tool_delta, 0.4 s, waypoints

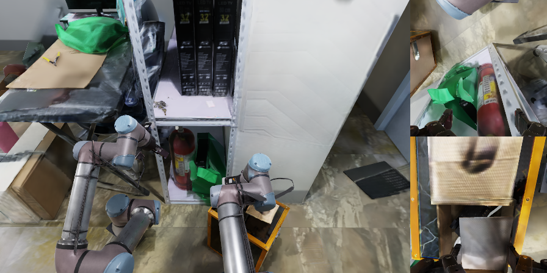R 141 978 599, -20 97 12, -51 0 -86, 65. L -220 872 786, 26 90 36, -82 0 57, 87. Camera 1472, 0 70 72, 100 0 0

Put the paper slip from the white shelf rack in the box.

R499501501500499500511 L500500500500499500501
